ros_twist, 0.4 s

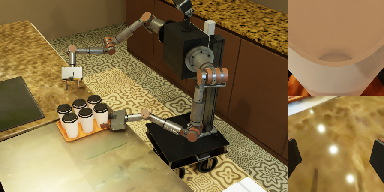R 807 -233 94, 23 66 -71, 95 -32 1, 72. L 695 132 31, 90 -40 -19, -41 -91 0, 72. Base. Camera 1063 1733 1338, -31 -77 -56, -93 37 0

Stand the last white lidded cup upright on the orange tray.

right_twist: {linear: {x: 0.000, y: 0.000, z: 0.000}, angular: {x: 0.00, y: 0.00, z: 0.00}}
right_gripper: {position: 0.072}
left_twist: {linear: {x: -0.042, y: 0.020, z: 0.026}, angular: {x: 0.00, y: 0.00, z: 0.00}}
left_gripper: {position: 0.072}
cmd_vel: {linear: {x: 0.000, y: 0.000}, angular: {z: 0.000}}
